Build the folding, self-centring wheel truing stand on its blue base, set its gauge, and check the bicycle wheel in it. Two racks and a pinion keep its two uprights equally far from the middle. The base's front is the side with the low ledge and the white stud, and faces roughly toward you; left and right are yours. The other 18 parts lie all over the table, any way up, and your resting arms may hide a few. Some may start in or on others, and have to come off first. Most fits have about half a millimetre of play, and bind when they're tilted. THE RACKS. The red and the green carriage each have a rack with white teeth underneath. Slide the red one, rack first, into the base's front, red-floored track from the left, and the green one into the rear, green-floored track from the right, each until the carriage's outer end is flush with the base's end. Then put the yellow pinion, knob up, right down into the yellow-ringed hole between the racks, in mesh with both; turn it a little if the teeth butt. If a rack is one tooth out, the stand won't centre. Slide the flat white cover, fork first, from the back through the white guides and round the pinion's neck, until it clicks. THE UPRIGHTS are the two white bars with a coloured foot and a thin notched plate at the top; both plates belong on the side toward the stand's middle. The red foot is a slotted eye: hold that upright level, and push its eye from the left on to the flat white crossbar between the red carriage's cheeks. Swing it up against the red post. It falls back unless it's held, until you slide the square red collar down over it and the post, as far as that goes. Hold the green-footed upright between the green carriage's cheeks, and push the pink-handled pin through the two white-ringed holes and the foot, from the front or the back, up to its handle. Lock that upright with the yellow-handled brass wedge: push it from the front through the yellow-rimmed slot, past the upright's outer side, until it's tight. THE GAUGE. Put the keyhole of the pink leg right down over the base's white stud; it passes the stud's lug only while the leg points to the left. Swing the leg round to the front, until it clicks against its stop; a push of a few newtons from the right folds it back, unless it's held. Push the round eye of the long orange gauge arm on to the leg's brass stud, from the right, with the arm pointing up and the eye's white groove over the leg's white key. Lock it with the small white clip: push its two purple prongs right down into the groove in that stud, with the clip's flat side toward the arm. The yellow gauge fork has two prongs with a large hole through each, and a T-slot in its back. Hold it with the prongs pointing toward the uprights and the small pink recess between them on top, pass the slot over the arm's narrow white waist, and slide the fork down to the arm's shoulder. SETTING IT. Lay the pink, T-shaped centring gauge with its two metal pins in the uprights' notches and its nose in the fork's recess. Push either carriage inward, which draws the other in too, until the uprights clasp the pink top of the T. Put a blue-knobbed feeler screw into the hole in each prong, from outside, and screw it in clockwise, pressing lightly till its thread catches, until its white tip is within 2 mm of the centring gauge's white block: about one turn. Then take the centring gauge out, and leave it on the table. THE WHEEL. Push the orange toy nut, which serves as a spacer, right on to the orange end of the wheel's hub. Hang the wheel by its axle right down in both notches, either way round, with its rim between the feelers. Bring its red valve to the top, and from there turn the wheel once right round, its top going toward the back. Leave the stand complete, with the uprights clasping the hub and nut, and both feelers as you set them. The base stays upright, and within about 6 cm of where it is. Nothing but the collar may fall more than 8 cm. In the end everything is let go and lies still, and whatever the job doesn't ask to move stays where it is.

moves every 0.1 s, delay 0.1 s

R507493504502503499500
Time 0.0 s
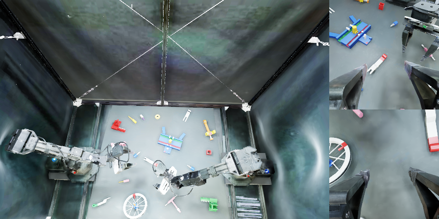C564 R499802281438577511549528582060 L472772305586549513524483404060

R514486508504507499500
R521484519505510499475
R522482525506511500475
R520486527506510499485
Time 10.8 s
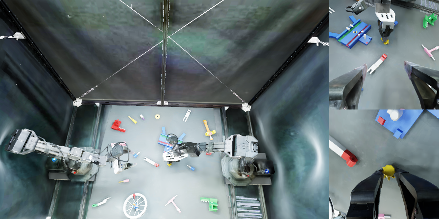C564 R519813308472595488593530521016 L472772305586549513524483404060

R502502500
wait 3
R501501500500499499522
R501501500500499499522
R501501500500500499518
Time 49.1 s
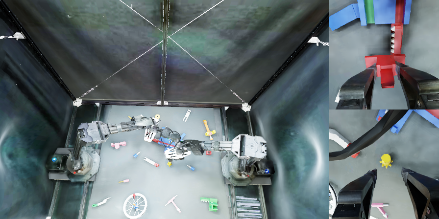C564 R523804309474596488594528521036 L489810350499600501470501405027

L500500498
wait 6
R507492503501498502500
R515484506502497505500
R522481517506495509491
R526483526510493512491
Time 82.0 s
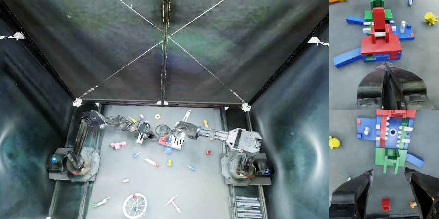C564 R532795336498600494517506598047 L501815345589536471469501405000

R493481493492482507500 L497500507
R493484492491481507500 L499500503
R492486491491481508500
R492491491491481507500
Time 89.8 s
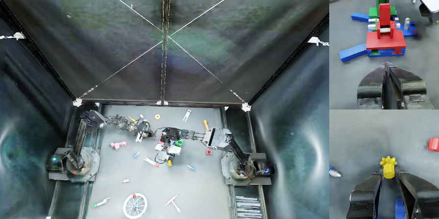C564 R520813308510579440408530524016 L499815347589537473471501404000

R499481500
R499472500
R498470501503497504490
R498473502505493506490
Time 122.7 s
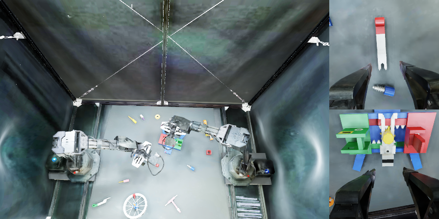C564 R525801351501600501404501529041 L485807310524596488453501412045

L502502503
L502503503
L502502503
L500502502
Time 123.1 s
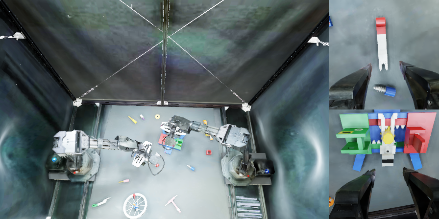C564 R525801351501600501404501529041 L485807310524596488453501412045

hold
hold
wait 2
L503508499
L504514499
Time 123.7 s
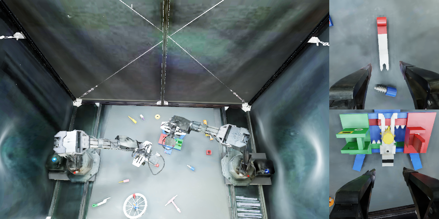C564 R525801351501600501404501529041 L485808311524596488453500412045

L506516498
L504511498501499500500
L504509497
L503508496
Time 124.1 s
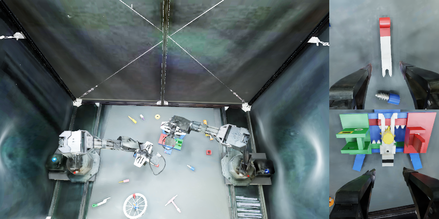C564 R525801351501600501404501529041 L486812311524596489453501411045

L503508495
L502508494
L502506494
L502506494
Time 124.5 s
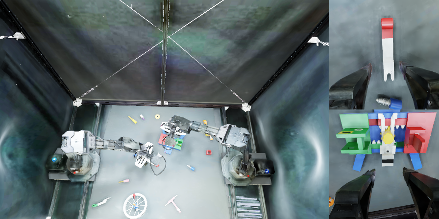C564 R525801351501600501404501529041 L487815311524597489454501411045

L503506494
L501505494
L501502495
L501500495
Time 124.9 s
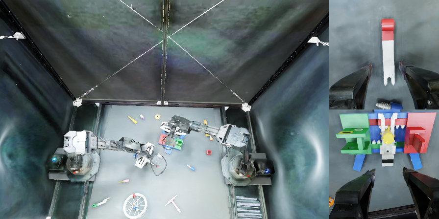C564 R525801351501600501404501529041 L488817311524596489454501411045

L500500495
L501500495
L500500495
L500500496
L500500498
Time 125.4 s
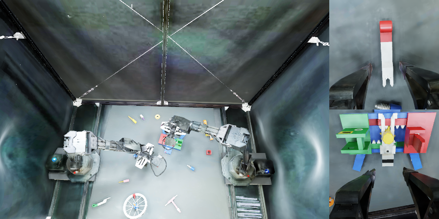C564 R525801351501600501404501529041 L488817310524596489453501412045

hold
hold
L500499500500500500460
L499500500500500500460
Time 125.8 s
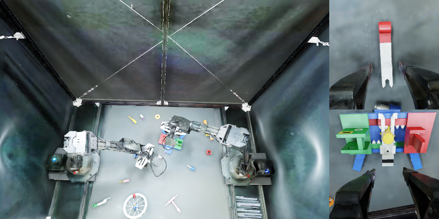C564 R525801351501600501404501529041 L488817310524596489453501412038

L499500500499500500469
L500500500500500500485
L499501500500500500485
L499501501500500501485
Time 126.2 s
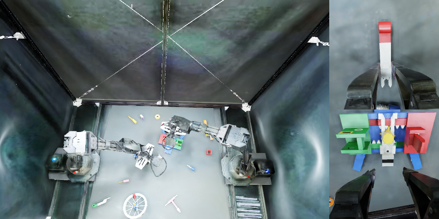C564 R525801351501600501404501529041 L488817310524596489453501412016

hold
hold
hold
hold
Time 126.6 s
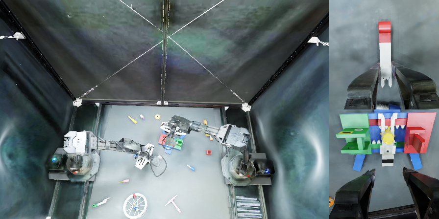C564 R525801351501600501404501529041 L488817310524596488453501412016

R506486500 L500495500
R513473500 L500491500
R512476500 L501491500
R520480499 L502485501
R529482498 L504478501
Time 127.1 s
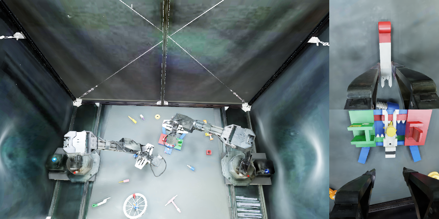C564 R529793352500600501404500530041 L486816309521597488453500412016

R536479498 L505473501
R539480498 L504473503500499497490
R541483497 L503474504
R541485496 L503473506500498497490
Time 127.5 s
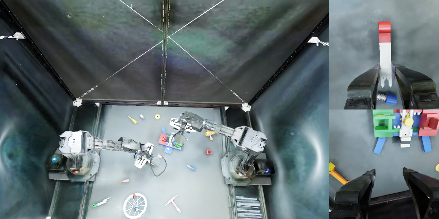C564 R541785351500600502404499529041 L487810309522597488453500412016

R542488496 L503473517501496497490
R542489496498500499500 L501472527501495498490
R543491497 L501471533501495498490
R542501497 L499476539500495497490
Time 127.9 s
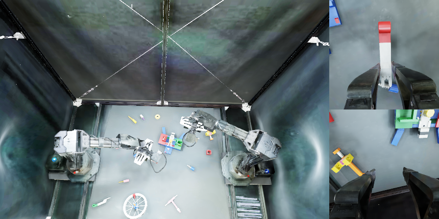C564 R555778351499600501404499530041 L486802316522597489457500410016

R541512496 L498481542501496497490
R535517496 L498486538501496497490
R521513497 L499490539501495497490
R510510497 L499494540500496497490
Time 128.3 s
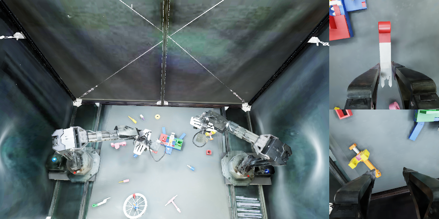C564 R566780350499600501405499530041 L485799329524597491461501408016

R504508497 L499497538500495498490
R502507498 L501505539500495499490
R502507498 L502510537500496499490
R503507498 L502512535500496499490
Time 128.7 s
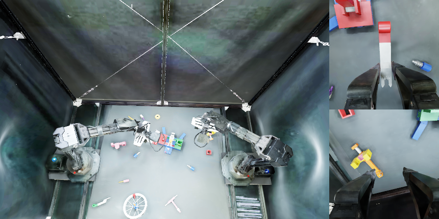C564 R566780350499600501405499530041 L484800341525596492465501406016

R502506498 L503507523500496499490
R502505498 L507508515501497499490
R500504499 L511510510501497499490
R500502500 L512512509
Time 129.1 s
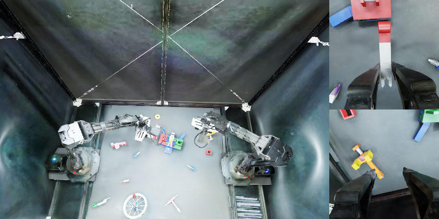C564 R567781349500600500404500530041 L485803347525596493468501405016

L511511508
L509508506500498498490
L508505506
L507503504
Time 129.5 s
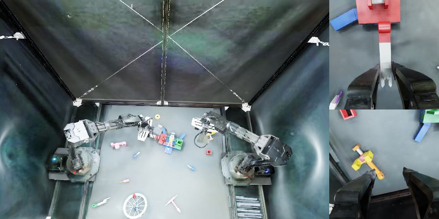C564 R567782349501600500404501530041 L488808349526596493470502405016

L508502503
L510501501
L510502499
L508501499
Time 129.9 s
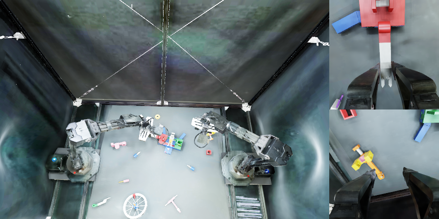C564 R567782349501600500404501530041 L490809350526596494471502404016

L506499499
L504498500
L503498500
L504498500
L503498500
L503498500
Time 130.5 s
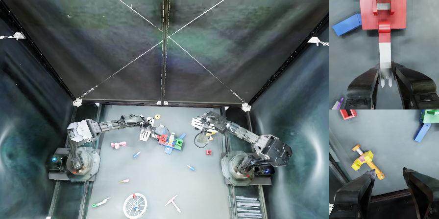C564 R567782349501600500404501530041 L491809349527596494471502404016

L502499500
hold
hold
hold
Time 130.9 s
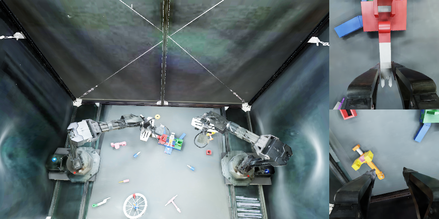C564 R567782349501600500404501530041 L492809349527596494471502404016

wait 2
L505500498500500501490
L509500496500501502490
L509500496
L506500497
L505500499
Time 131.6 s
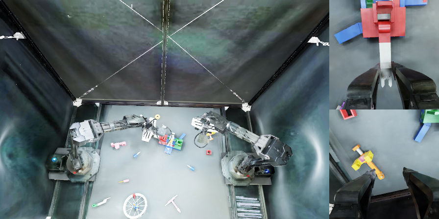C564 R567782349501600500404501530041 L495809348526596494470502405016

L504500499
L506500498
L509500497
L509500497
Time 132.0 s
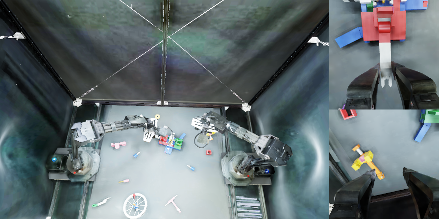C564 R567782349501600500404501530041 L497809348526596494470502404016

L508499498
L508499498
L508499498
L507499498
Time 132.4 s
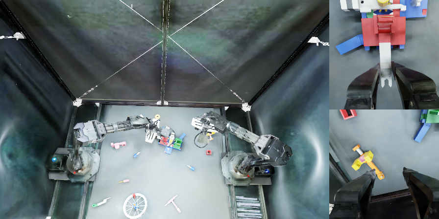C564 R567782349501600500404501530041 L500809347526596494470502404016

L506498498
L504500499
L503499499
L502499499
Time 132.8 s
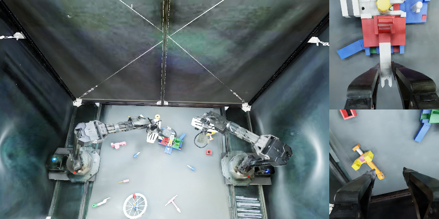C564 R567782349501600500404501530041 L501809346526596494470502405016

hold
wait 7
L500502499499500496490
L500504500498499492490
L499504500498499493522
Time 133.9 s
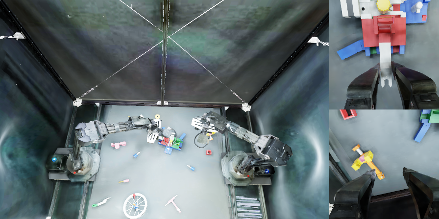C564 R567782349501600500404501530041 L501810346527596493470502405016

L499500500499499496522
L498498500500500498517
L495499500
L494499500
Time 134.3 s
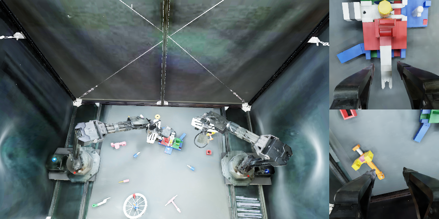C564 R567782349501600500404501530041 L503811346532594492471502404036

L494498500
L497497501
L496492503
L495488503
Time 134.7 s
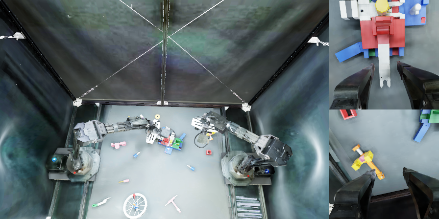C564 R567782349501600500404501530041 L502810345532594492470502405036

L490477503
L487468506
L490477506
L493489505
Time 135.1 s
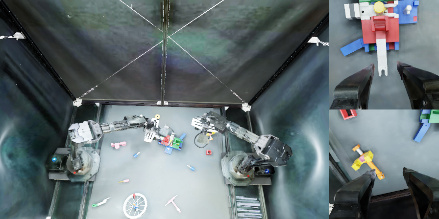C564 R567782349501600500404501530041 L499802346533594492469503405036

L497499503
L498500503
L498500503
L498500503
L499500503
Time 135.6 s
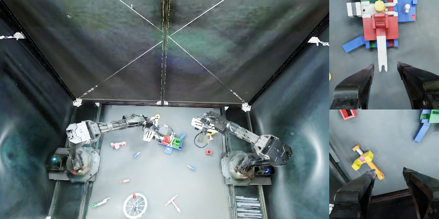C564 R567782349501600500404501530041 L499801346532594492469502405036

L499500503
hold
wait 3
R502493497498497501500
R505486493496495501500
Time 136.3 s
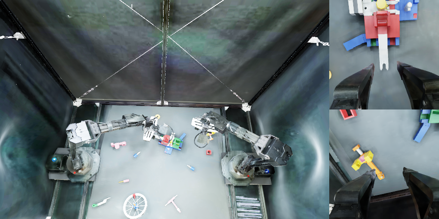C564 R567782349501600499404501528041 L498801347532594492470502405036

R512494484493494502513
R517504477492492502513
R517511477492493501508
R517518476493494501500
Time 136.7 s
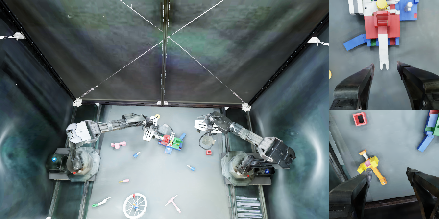C564 R572782343499600491402501520053 L498801347532594492470502405036

R518523475493494501500
R517523477494495501500
R516524477494495501500
R515526478494495501500
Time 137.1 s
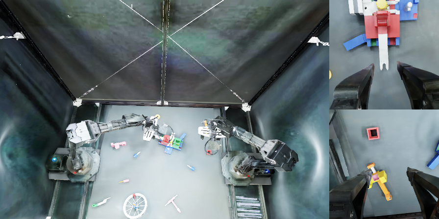C564 R577790335499599484401501513054 L498801347532594492470502405036

R514525479494495500500
R510517486496497500500
R507515489496498500500
R505515491497498500500
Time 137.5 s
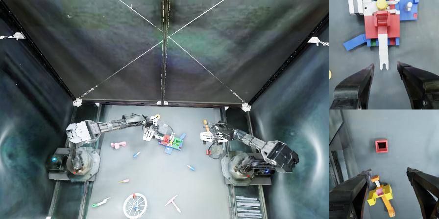C564 R580796330498598479400500508054 L498801347532594492470502405036

R505516491497498500500
R505514492497498499500
R504512492497499499500
R504511492497499499500
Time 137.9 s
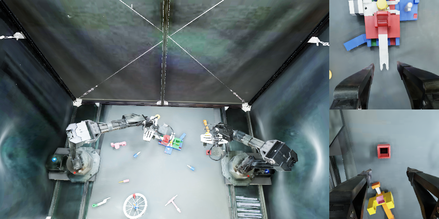C564 R581800328498597477400500506054 L498801347532594492470502405036

R504510493
R504510493497498499500
R504510493498498499500
R504508494
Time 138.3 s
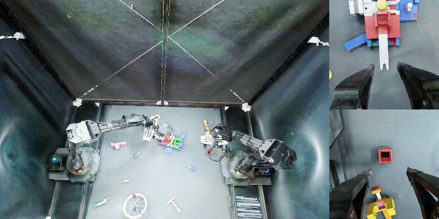C564 R581803327498597476400500505054 L498801347532594492470502405036

R503505496
R503503496
R503503495
R503502496
R503502496
R501502497
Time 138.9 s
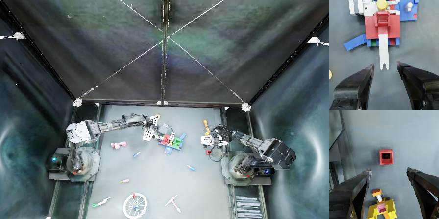C564 R582804327499597475400500505054 L498801347532594492470502405036

R501501498
hold
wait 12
R500509498
R500517496
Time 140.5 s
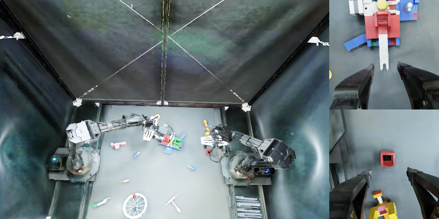C564 R582805326500597474400501505054 L498801347532594492470502405036

R500520495499500501500
R499518495
R500511497
R500509498
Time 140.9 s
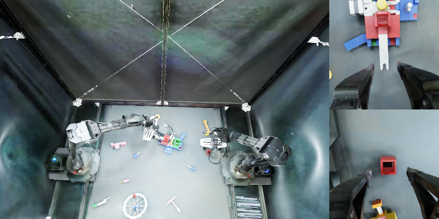C564 R582811324499596473400500505054 L498801347532594492470502405036

R500508497
R500509497
R500509497
R500507498
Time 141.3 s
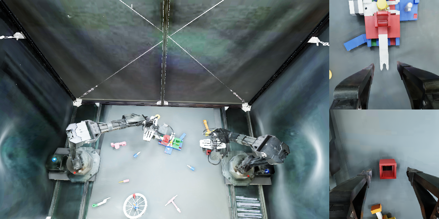C564 R582814324498596473400500505054 L498801347532594492470502405036

R500507498
R500507499
R500505499
R500502500
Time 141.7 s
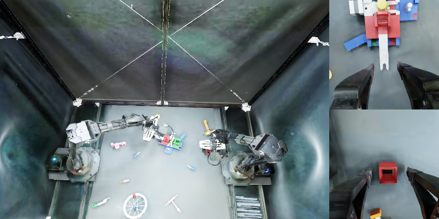C564 R582816323498596473400500505054 L498801347532594492470502405036

hold
hold
hold
R500501499500500500460
R500501500501500500460
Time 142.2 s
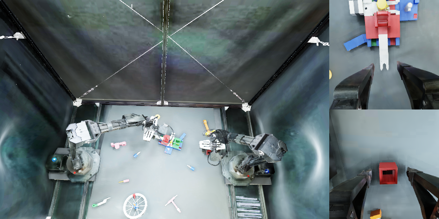C564 R582816323498596474400500505041 L498801347532594492470502405036

R500500500500500500460
R500500500500500500476
R500500500500500500476
R500500500500500499476
